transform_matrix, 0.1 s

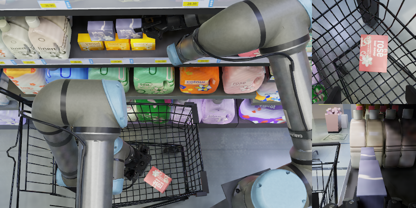R 687 -150 -122, 30 91 -29, 95 -32 0, 31. L 280 -19 -503, -17 -27 -95, -66 74 -10, 87. Camera 0 -11 920, 34 -10 -93, -31 -95 -2
right matrix: 0.093 0.949 0.302 0.687 0.274 -0.316 0.909 -0.150 0.957 -0.002 -0.289 -0.122; gripper: 0.031
left matrix: -0.731 -0.662 -0.168 0.280 -0.610 0.744 -0.274 -0.019 0.306 -0.098 -0.947 -0.503; gripper: 0.087

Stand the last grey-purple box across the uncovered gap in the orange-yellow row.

right matrix: 0.093 0.949 0.301 0.686 0.274 -0.315 0.909 -0.150 0.957 -0.002 -0.289 -0.124; gripper: 0.001
left matrix: -0.753 -0.602 -0.266 0.261 -0.573 0.799 -0.183 -0.031 0.322 0.015 -0.946 -0.550; gripper: 0.088
